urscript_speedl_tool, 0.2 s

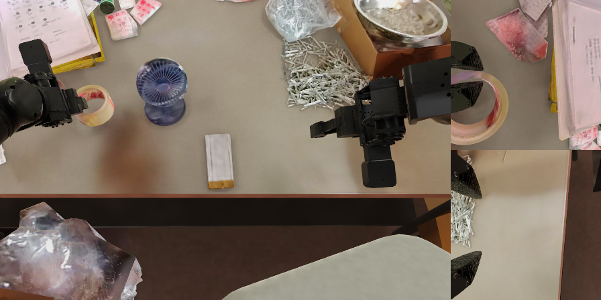R 253 693 395, -2 94 34, -100 0 -8, 77. L -390 746 503, -19 83 52, 94 0 33, 15. Camera 815, 0 89 45, 100 0 0

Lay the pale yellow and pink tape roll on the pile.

speedl(in_tool([0.000, 0.000, 0.000, 0.00, 0.00, 0.00]), a=5) # right
rq_move(41) # right
speedl(in_tool([-0.002, 0.002, 0.000, 0.00, 0.00, 0.00]), a=5) # left
rq_move(255) # left
